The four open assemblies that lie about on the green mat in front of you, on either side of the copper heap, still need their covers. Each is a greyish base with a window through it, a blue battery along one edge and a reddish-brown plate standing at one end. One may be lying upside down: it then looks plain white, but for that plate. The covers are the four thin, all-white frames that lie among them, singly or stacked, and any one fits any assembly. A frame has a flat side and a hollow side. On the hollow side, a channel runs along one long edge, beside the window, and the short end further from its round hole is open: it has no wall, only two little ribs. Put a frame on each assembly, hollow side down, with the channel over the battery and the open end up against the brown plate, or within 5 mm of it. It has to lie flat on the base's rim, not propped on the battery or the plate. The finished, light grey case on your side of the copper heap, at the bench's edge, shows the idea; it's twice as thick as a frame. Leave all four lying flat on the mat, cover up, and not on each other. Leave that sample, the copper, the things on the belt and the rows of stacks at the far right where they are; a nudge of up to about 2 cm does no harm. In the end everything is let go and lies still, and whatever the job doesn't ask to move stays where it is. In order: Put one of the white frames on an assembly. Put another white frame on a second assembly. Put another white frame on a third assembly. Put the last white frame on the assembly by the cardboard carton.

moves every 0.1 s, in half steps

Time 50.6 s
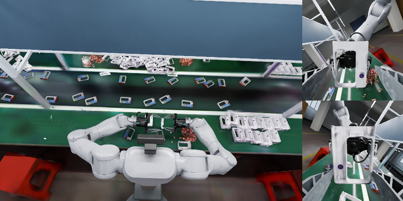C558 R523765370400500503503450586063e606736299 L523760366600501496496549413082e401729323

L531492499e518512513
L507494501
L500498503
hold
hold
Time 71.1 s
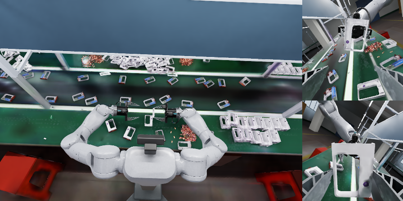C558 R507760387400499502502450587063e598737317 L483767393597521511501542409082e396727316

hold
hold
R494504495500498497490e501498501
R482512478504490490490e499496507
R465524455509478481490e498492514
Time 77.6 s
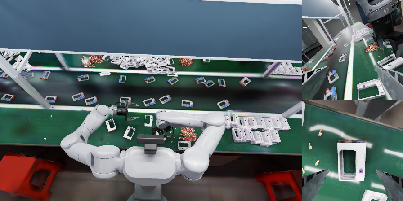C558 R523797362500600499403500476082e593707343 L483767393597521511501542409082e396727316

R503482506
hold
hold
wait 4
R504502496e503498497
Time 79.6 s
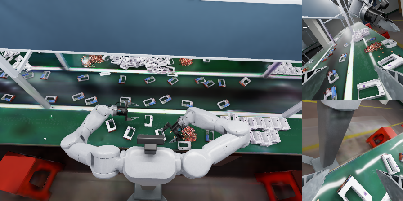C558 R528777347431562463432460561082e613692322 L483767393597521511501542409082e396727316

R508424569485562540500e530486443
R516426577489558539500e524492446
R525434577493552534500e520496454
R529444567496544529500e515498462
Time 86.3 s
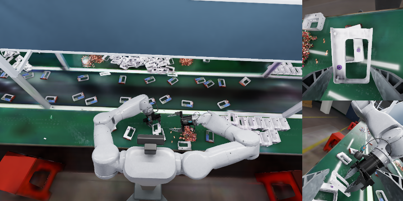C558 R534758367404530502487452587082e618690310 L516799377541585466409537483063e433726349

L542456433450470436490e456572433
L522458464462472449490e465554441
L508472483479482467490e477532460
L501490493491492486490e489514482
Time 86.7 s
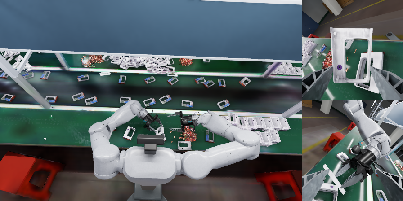C558 R534758367404530502487452587082e618690310 L522791368573553457432558456063e426737338

L501496499
hold
hold
hold
L505492494495498493490e498508493
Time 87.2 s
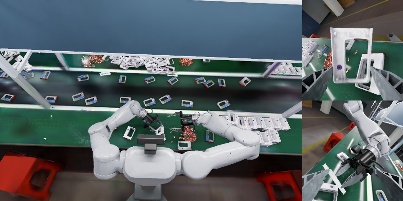C558 R534758367404530502487452587082e618690310 L522790367575550457434559454063e425738337

L515470481483490477490e493524472
L520446472467478456490e486544444
L506426478456468441490e482558419
L479420497455458437490e478558399
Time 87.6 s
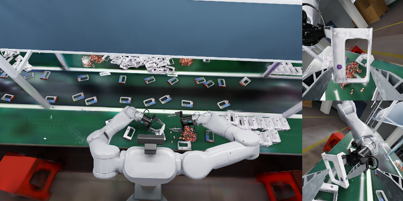C558 R534758367404530502487452587082e618690310 L525776364593512464465563430063e423745326

L447428517457454440490e476550392
L423442528463454445490e478538396
L422464526473460459490e483524414
L443484515483474477490e487512443
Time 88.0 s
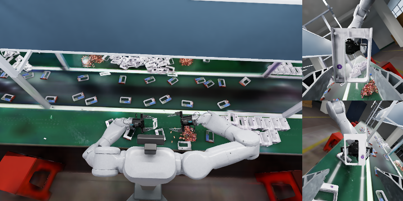C558 R534758367404530502487452587082e618690310 L512765369596473494508549413063e419752309

L475496504494488492490e495504476
L494498500
hold
hold
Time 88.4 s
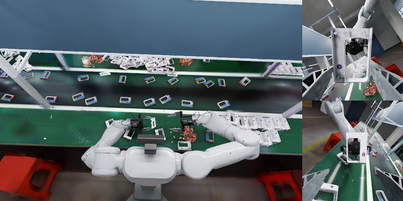C558 R534758367404530502487452587082e618690310 L510764370596471497512548413063e419753306

hold
R487500502e499498504
R455498505e490492526
R419498502e480482549
R405498495e470476562
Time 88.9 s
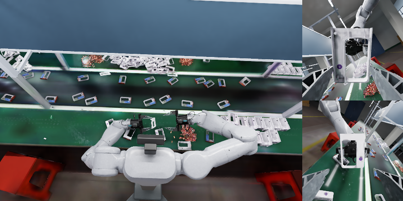C558 R526757369404529504489452587082e617689314 L510764370596471498512548413063e419753306

R413500489e469476561
R441502487e476482541
R473502491e488492519
R493502496
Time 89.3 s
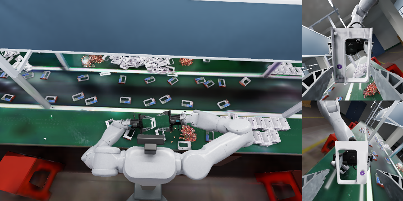C558 R514757368404529502487452587082e612686323 L510764370596471498512548413063e419753306

hold
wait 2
R486506498e497506506
R457514496501500501500e490518520
R449514494e486522525
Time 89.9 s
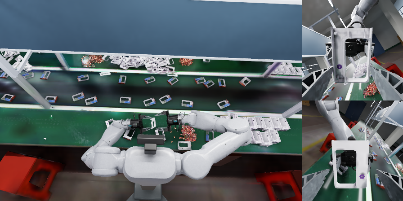C558 R509759368404529503488451587082e611687325 L510764370596471498512548413063e419753306

R468508490e491512516
R491502495
hold
hold
hold
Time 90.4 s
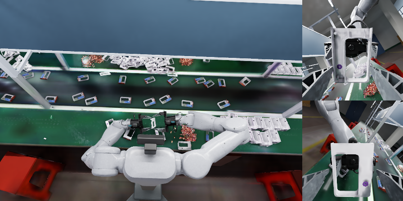C558 R507759367404529502488452587082e610688326 L510764370596471498512548413063e419753306

R499500499500500500470
R499502499500500500470
R500502500500500500483
R500500500500500500490
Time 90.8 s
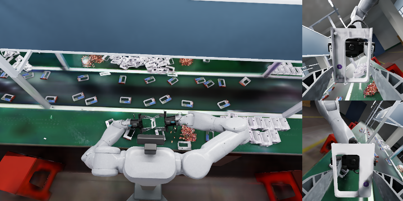C558 R507760367404529502488452587063e610689327 L510764370596471498512548413063e419753306

R500500500500500500490
R500500500500500500490
L500500500500502500521
L500500500500502500521
L501500501500500500514
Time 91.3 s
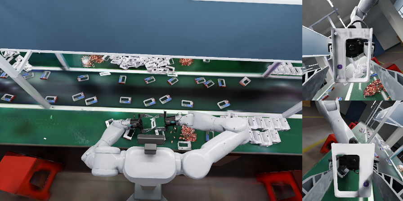C558 R507760367404529502488452587063e610689327 L510764370596471497512548413081e419753306

Le511508494
Le511508494
hold
hold
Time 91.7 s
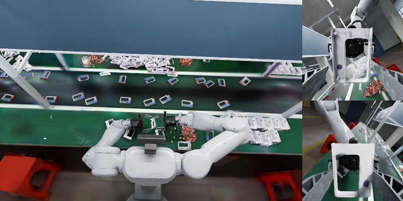C558 R507760367404529502488452587063e610689327 L510764370596471497512548413082e419753305

hold
L472502501e493496496
L425500502e473486491
L412502504e467482489
L449506505e481490494
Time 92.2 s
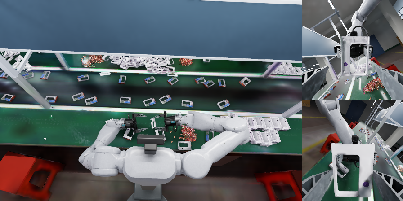C558 R507760367404529502488452587063e610689327 L499764370596471497512547413082e416751304

L486504501
hold
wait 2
R504504501501498499490e500500500
R513512501505496494490e501498499
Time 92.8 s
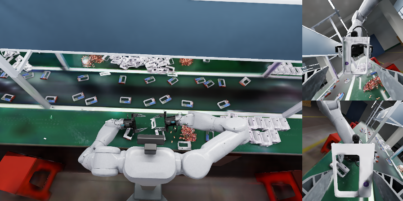C558 R507760367405530502486451586063e610688326 L498764370596471497512547413082e415751304

R524524500509496490490e503494497
R540534501512494484490e503490494
R555544504517492478490e504488493
R567552507521490473490e504486490
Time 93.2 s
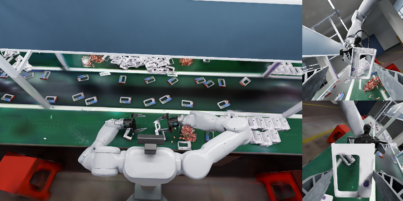C558 R516769366409542499474445579063e611686325 L498764370596471497512548413082e415751304

R581558506521488471490e505484488
R595562508522486466490e506484487
R610562510524484462490e506482484
R621560510524484459490e508480483
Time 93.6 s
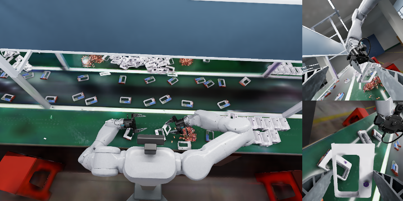C558 R536782366424565497450443565063e612683323 L498764370596471497512548413082e415751304

R634558511524484459490e509480481
R641554509521482459490e508482480
R648546507519480458490e508484480
R652538505518480457490e508484480
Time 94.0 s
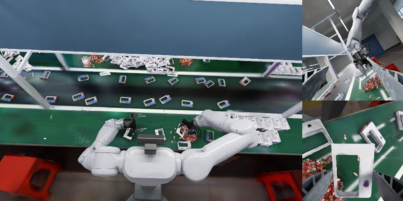C558 R565794366448585498425455547063e613680319 L498764370596471497512548413082e415751304

R653530504514480458490e508484480
R650522501512482460490e506486481
R644514499511482461490e508486480
R637506498508482464490e506488481
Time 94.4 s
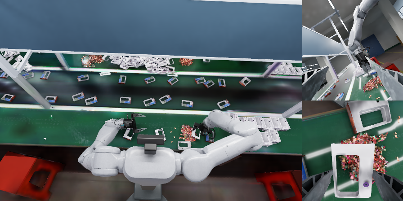C558 R596799365475597499408477531063e614677316 L498764370596471497512548413082e415751304

R624500497507484469490e505490483
R612498493504486471490e505492483
R595494494503490476490e505494486
R576492496502492480490e502496489
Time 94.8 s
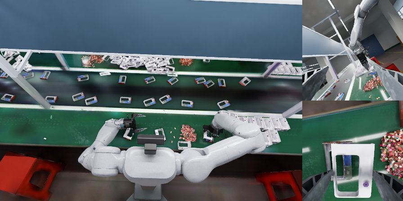C558 R617799363495600500402495521063e615676313 L498764370596471497512548413082e415751304

R555494496502494486490e502496491
R531496499501496493490e501498496
R513498501e501500499
R504498501
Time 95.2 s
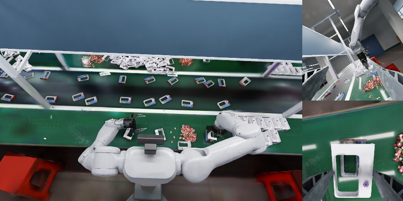C558 R623798363500600500402500519063e615675312 L498764370596471497512548413082e415751304

hold
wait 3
R501512501e498506509
R503536503e493518526
R503558500e489530539
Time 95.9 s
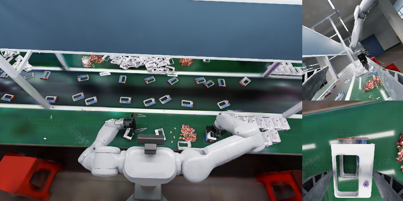C558 R623802364499600501402499519063e615677314 L498764370596471497512548413082e415751304

R500554494e492528533
R500530492e495516517
R500508497
hold
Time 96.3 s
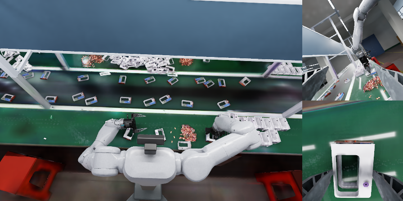C558 R623807363499600500402499519063e614680318 L498764370596471497512548413082e415751304

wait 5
R499504501
R499506501
hold
hold
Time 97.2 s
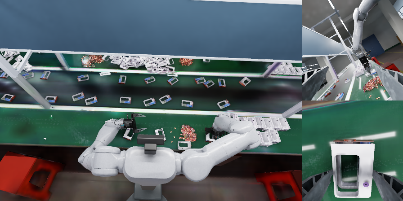C558 R623808363500600500402499519063e614681319 L498764370596471497512548413082e415751304

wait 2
R500502500
R500504500
R500506500
R500506500
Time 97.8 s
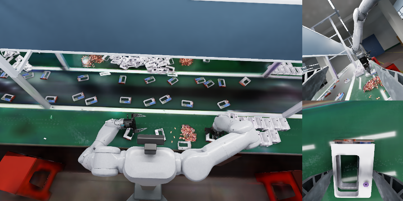C558 R623809363499600500402499519063e614681319 L498764370596471497512548413082e415751304

R500506500
R499506499
R499504499
hold
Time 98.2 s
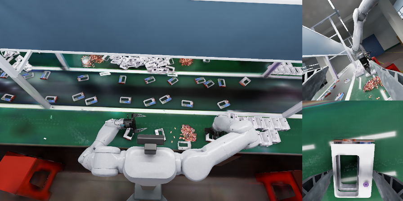C558 R623810363499600500402499519063e613681319 L498764370596471497512548413082e415751304

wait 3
R501500499
R500498500
R500498497
R500498494
R498498496
hold
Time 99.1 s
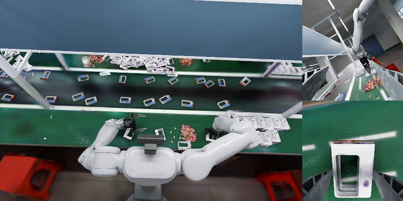C558 R623809363500600500402500519063e613681319 L498764370596471497512548413082e415751304

hold
hold
R499500499500500500521
R500500497500500500521
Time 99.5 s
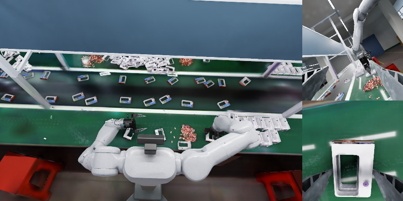C558 R623809363500600500402500519075e614681319 L498764370596471497512548413082e415751304

R501500499500500500514
hold
hold
hold
R500488500
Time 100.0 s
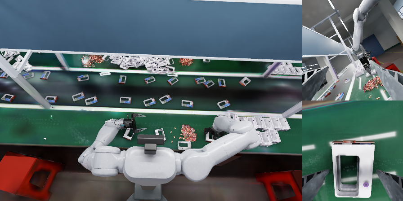C558 R623809363500600500402500519082e614681319 L498764370596471497512548413082e415751304

R500478500
R499472501
R499470501
R499470501
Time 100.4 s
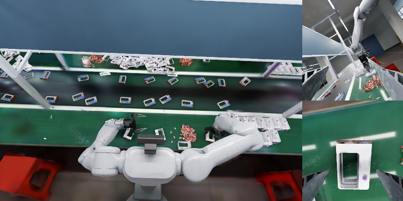C558 R623804363500600500402500519082e615678316 L498764370596471497512548413082e415751304

R499470501
R499470501
R500470503
R499470504
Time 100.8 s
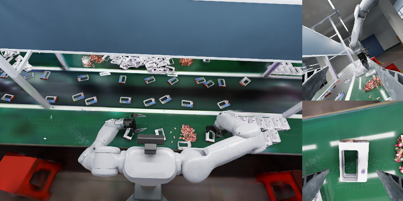C558 R623798363500600500402500519082e615675312 L498764370596471497512548413082e415751304

R499470501
R499470501
R499470501e490470502
R497470503e486468506
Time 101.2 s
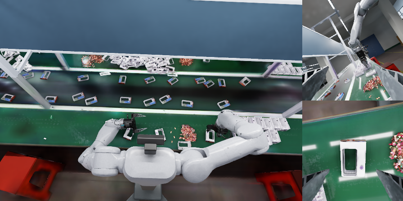C558 R623793362499600500402499519082e614671311 L498764370596471497512548413082e415751304

R502468504
R500480503
R499492501
hold
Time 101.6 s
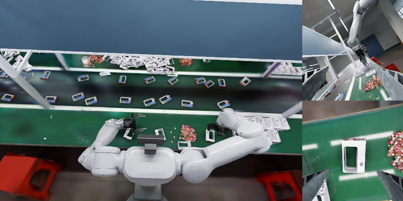C558 R623789363500600501402500519082e613668311 L498764370596471497512548413082e415751304

hold
hold
hold
hold
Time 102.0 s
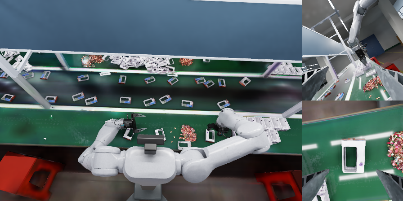C558 R623789363500600500402500519082e613668311 L498764370596471497512548413082e415751304

hold
hold
hold
hold
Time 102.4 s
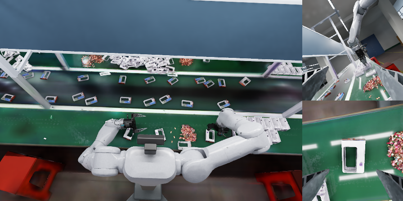C558 R623789363500600500402500519082e613668311 L498764370596471497512548413082e415751304

hold
hold
hold
hold
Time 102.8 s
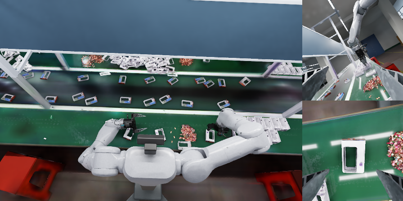C558 R623789363500600500402500519082e613668311 L498764370596471497512548413082e415751304

done
